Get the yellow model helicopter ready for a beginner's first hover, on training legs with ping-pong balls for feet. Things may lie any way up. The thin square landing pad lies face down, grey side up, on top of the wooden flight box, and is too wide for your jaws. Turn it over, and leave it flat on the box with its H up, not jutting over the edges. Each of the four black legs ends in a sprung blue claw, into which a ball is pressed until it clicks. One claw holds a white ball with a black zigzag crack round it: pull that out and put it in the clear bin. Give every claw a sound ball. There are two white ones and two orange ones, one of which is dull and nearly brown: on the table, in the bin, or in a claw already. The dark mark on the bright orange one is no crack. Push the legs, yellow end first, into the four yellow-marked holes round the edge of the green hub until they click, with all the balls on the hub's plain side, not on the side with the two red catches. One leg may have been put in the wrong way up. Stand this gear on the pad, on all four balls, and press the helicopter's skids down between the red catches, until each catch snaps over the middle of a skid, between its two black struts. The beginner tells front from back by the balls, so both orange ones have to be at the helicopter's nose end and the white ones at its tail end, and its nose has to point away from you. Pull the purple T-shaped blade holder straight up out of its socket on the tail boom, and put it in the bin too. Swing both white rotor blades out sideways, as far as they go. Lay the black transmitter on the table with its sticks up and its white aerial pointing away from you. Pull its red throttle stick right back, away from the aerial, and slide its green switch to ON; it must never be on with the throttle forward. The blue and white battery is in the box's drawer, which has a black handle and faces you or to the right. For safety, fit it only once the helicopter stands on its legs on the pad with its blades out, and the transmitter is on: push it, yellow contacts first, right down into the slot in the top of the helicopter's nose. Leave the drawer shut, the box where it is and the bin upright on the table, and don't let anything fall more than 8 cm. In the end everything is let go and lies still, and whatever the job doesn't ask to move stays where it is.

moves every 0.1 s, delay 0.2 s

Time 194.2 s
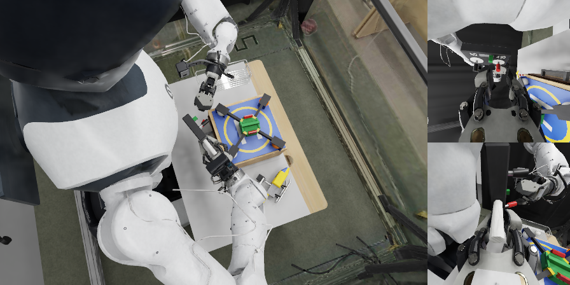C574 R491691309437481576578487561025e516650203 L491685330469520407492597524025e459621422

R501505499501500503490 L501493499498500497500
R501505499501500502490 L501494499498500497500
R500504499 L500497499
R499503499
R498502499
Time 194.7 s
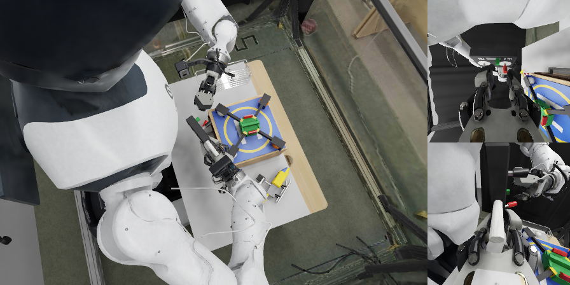C574 R492693309439477576579489561025e517652205 L491682330470518406496598520025e458621423

R498502499
R498502499
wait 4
L498499493500499501500
L496499487
L494499487501500501500
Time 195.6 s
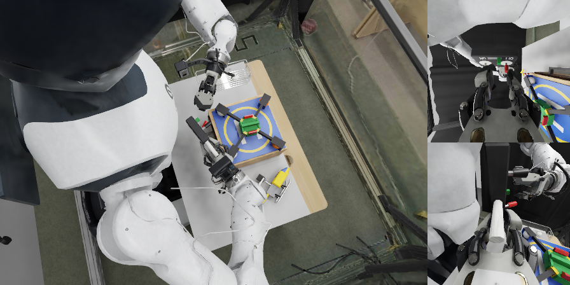C574 R492693309438477575579489561025e517652206 L492682329471518406496598520025e458621423

L495500491
L496501492
L496502492
L496502492
L496503493
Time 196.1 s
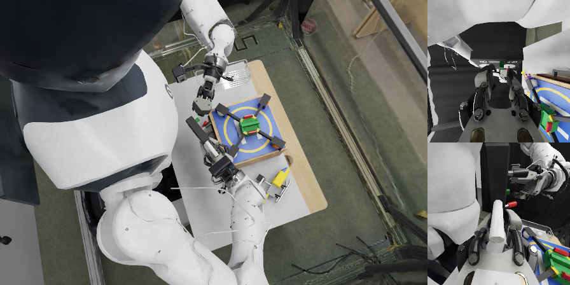C574 R492693309438477575579489561025e517652206 L490681324471519406496598521025e459621422

L495503493
L495503493
L496503496500500501475
L497502498500500501475
L498502499500500501488
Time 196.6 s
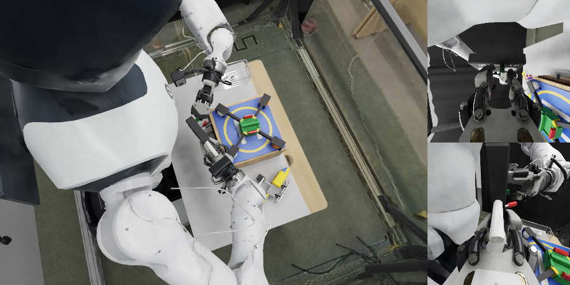C574 R492693309438477575579489561025e517652206 L489682321471519406496598521012e460621422

L498501499500500501492
L498501499500500501492
L498501499500500501492
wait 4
L499497499
L499495499
L500494499
L500493498
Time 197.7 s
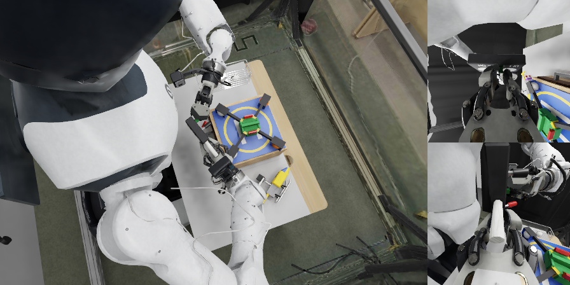C574 R492694309438477575578489561025e516652206 L489682321472519406495598521008e460621422

L500491498
L500492498
L500492498
L500491498
L500492499
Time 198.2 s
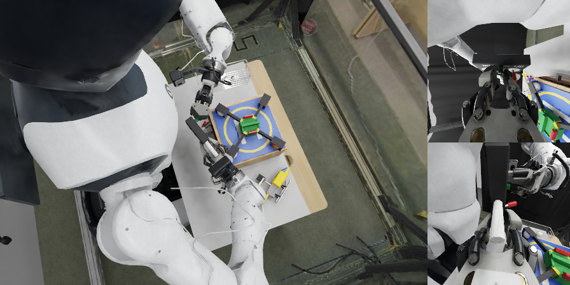C574 R492694309438477575578489561025e516652206 L489679320471519406495597522008e459620422

L500493499
L500492498
L500492499
L500495499
L500496499
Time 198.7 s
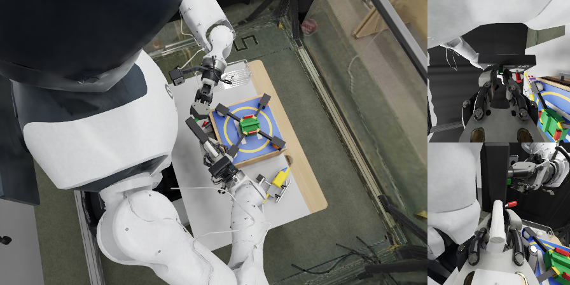C574 R492693309438477575578489561025e516652206 L489677320472519406494597522008e459619423

L500496499
L500496499
L500496499
L500497499
L499497499
L499497499
L500498499500501499515
L500498499500500499515
L500498499500500500512
L502501502
L502502502
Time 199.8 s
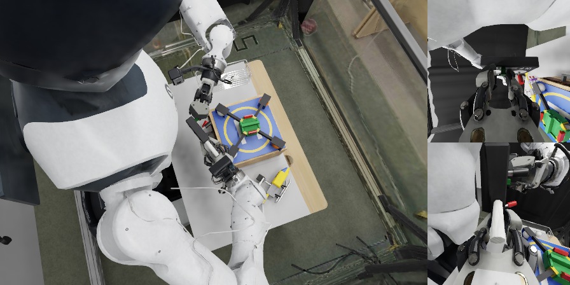C574 R492693309439477576579489561025e517652206 L488675319471519406495598521022e459618423

L502502501
hold
R506503502499497493490 L508500507
R512506505498494486490 L515499513
R517506508498494483490 L517496522501498501500
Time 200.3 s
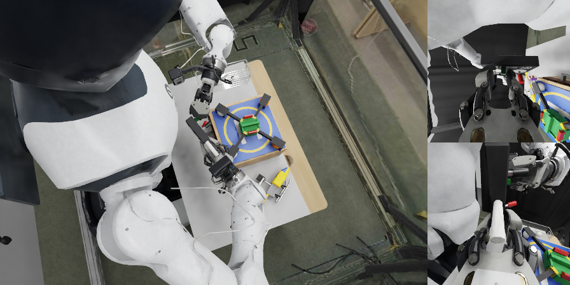C574 R492694309436480574577487562025e518651206 L489676320471519406495597522023e458617423

R518504508498494483490 L514495528503497502500
R517505508497493483490 L510500518506495505512
R518505509498493483490 L505504504508493507512
R517504509498493483490 L501504498508493508517
R517505508497493483490 L500504498507493508511
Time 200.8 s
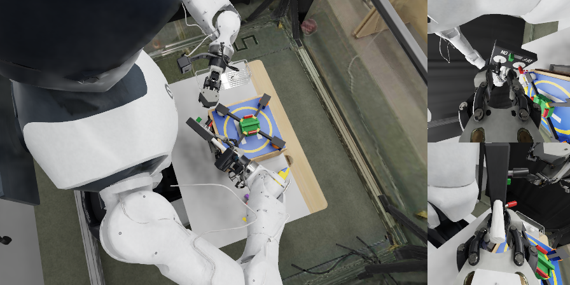C574 R501698312425505566561469572025e523647211 L496676329476525406486595529033e456615424

R517504508498493483490 L500504497507493507516
R517505508498493483490 L500504497508494508511
R517505508498493483490 L500504497508494508516
R517505508498493483490 L500504497507493507511
R516505507497494484490 L500504497507493507516
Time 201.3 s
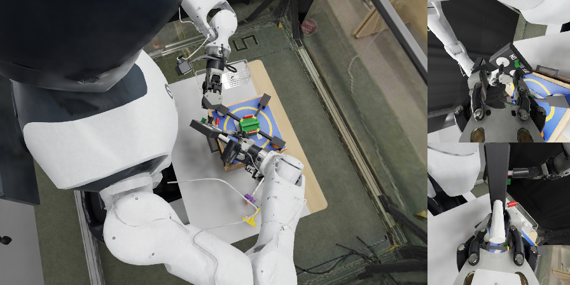C574 R509702316423532555540456581025e529641218 L497678328484536408469586540057e453612425

R514505507497494486490 L500503498506494507511
R510503505499496490490 L499502498504496505507
R504500503500498496490 L499503498505496505511
L500504497507494507510
L500504497508493508516e498500501
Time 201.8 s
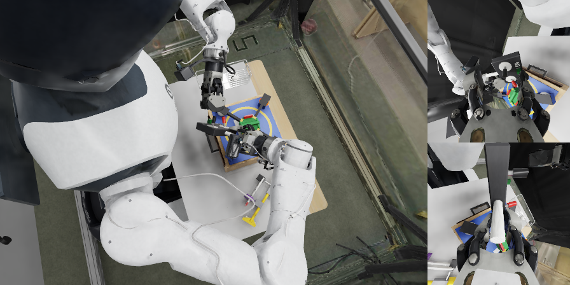C574 R516704318427549548524453585025e532637222 L498681327489545411455577545077e452609426

L500504497508494508511e498501501
L501503496507493508515
L500504496507493508510
L499505496509493508515
L501505496510493509510
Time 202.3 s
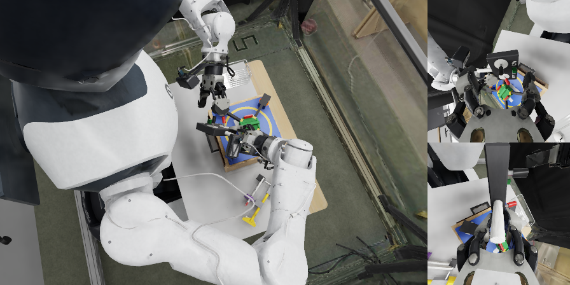C574 R515704318427549547523453585025e532637223 L499684327494557418437562548100e452608426

L499502496506496506506
L499500497
Re502495501 L499500498
Re502495501 L499499498
L499499498
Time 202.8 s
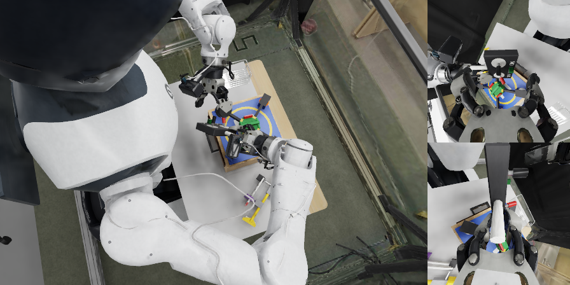C574 R515704318427549547523453585025e532637223 L499685326494564423429552548110e454607425

hold
hold
hold
hold
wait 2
L498508491500498499500
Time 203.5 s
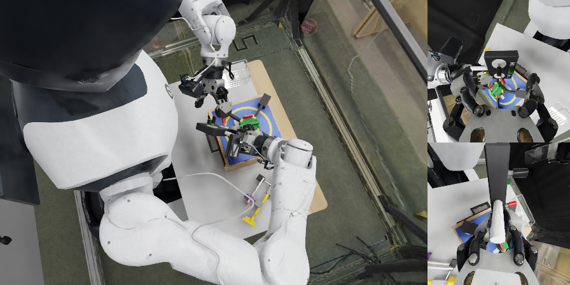C574 R515704318427549547523453585025e533636223 L499685325494564423429552548110e455608425

L497514484500496499500
L493512485
L495510488
L498510489
L499509490500499500500
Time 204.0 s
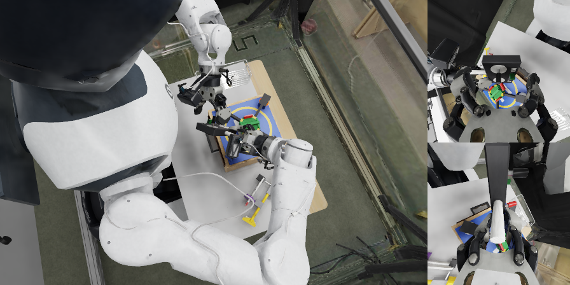C574 R515704318427549547523453585025e533636223 L498689320498564423428552546110e457610424

L500506494
L499505495
L499505494
L500505494
L500505495
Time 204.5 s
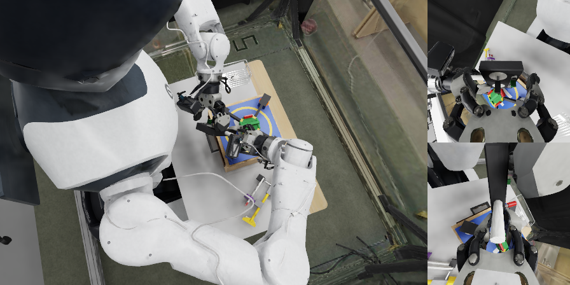C574 R515704318427549547523453585025e533636223 L498692316498564423428553546110e460612422

L500505495
L501505495
L501504498500500500460
L501502500500500500460
L501501501500500500460
